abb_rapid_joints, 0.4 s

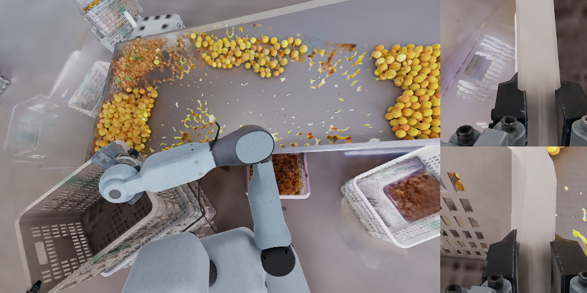R joints -117 -83 132 93 167 -25 77, 460 209 813, 66 36 -66, 48 -88 0, 17. L joints 17 89 40 -102 -101 33 60, 94 615 804, 67 23 -70, 34 -94 1, 12. Camera 90 -238 1429, 39 14 -91, -25 -94 -25
T_ROB_R: MoveAbsJ [-117.2,-83.0,131.7,92.6,166.8,-24.9,77.5], vmax, fine, tool0;
T_ROB_R: g_MoveTo 16.9;
T_ROB_L: MoveAbsJ [16.6,89.3,39.9,-101.7,-100.6,32.9,60.2], vmax, fine, tool0;
T_ROB_L: g_MoveTo 12.5;

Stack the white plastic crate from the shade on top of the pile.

T_ROB_R: MoveAbsJ [-117.2,-82.7,131.7,93.0,166.6,-24.8,77.5], vmax, fine, tool0;
T_ROB_R: g_MoveTo 0.0;
T_ROB_L: MoveAbsJ [17.4,89.9,40.5,-101.6,-101.5,31.7,60.4], vmax, fine, tool0;
T_ROB_L: g_MoveTo 0.0;
